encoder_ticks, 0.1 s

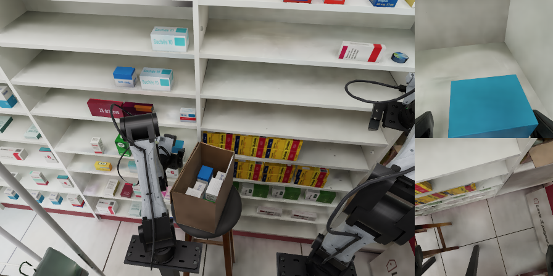R joints -32 80 100 -84 -8 -16, 259 -347 406, 45 -11 -89, -25 -97 -1, 98. L joints 20 136 31 83 29 10, 415 273 71, 93 -18 -32, -19 -98 2, 77. Camera -265 55 886, 68 8 -73, 12 -99 0
1678,2963,3191,1093,1952,1869,98,2275,3598,2406,2998,2381,2163,77

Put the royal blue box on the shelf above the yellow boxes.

1678,2963,3191,1093,1952,1869,98,2267,3601,2409,3000,2369,2159,71
